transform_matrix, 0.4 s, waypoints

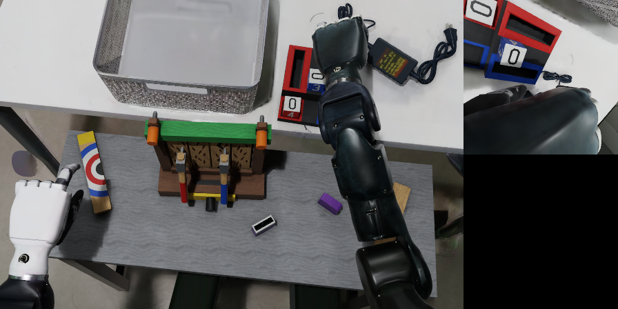R 650 -88 115, 47 -3 -88, 83 35 43, 37, tips -29 82 168, -31 140 177, -32 98 117, -51 101 113, -69 103 108. L 390 323 76, 74 -12 -66, 67 3 74, 40, tips -12 92 170, -14 149 179, 0 104 118, 20 108 119, 38 109 119. Camera 150 50 875, 36 3 -93, 8 -100 0
right matrix: -0.300 0.832 0.467 0.650 0.936 0.352 -0.026 -0.088 -0.186 0.429 -0.884 0.115; gripper: 0.037; thumb: -0.029 0.082 0.168; index: -0.031 0.140 0.177; middle: -0.032 0.098 0.117; ring: -0.051 0.101 0.113; little: -0.069 0.103 0.108
left matrix: 0.067 0.671 0.738 0.390 0.993 0.030 -0.117 0.323 -0.101 0.741 -0.664 0.076; gripper: 0.040; thumb: -0.012 0.092 0.170; index: -0.014 0.149 0.179; middle: 0.000 0.104 0.118; ring: 0.020 0.108 0.119; little: 0.038 0.109 0.119

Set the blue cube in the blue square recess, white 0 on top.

right matrix: -0.375 0.668 0.643 0.642 0.778 0.604 -0.173 -0.092 -0.503 0.435 -0.747 0.105; gripper: 0.046; thumb: -0.029 0.083 0.168; index: -0.031 0.141 0.177
left matrix: 0.069 0.670 0.739 0.390 0.993 0.028 -0.118 0.323 -0.099 0.742 -0.663 0.077; gripper: 0.045; thumb: -0.012 0.093 0.169; index: -0.014 0.148 0.179
